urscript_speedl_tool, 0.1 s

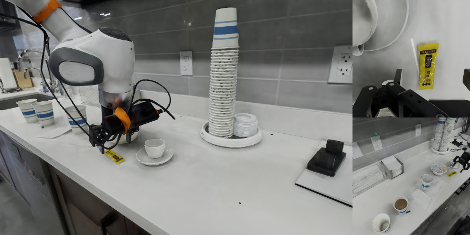R -208 287 549, -22 94 25, -74 0 -67, 85. Camera 337, -2 34 94, 100 5 0

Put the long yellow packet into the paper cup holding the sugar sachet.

speedl(in_tool([0.006, -0.003, 0.012, 0.00, 0.00, 0.00]), a=5)
rq_move(107)
